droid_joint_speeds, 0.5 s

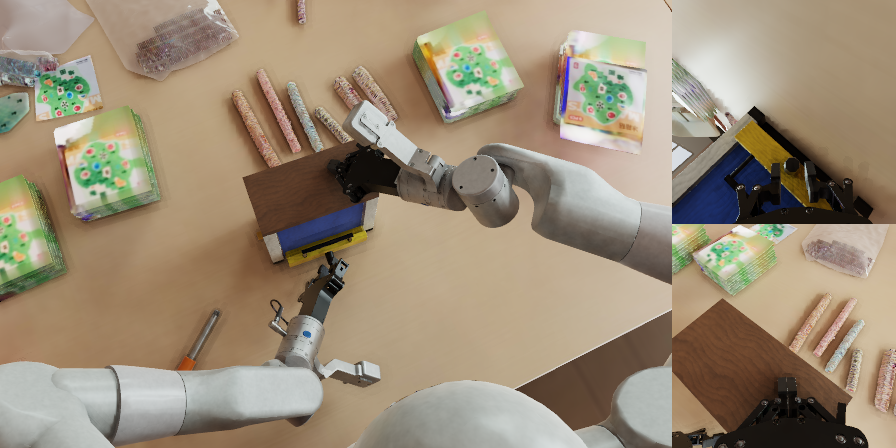R joints 44 53 -61 -114 69 36 -11, 471 -51 206, 58 57 -58, 70 -71 -1, 0. L joints -68 28 133 -109 39 54 -9, 361 -1 43, 68 -48 -56, -7 71 -70, 23. Camera 130 64 1126, 27 -9 -96, -32 -95 0

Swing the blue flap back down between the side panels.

[0.03, 0.01, 0.04, -0.05, 0.07, 0.06, -0.03, 1.00, 0.04, 0.14, -0.05, -0.14, 0.23, -0.01, -0.16, 0.67]
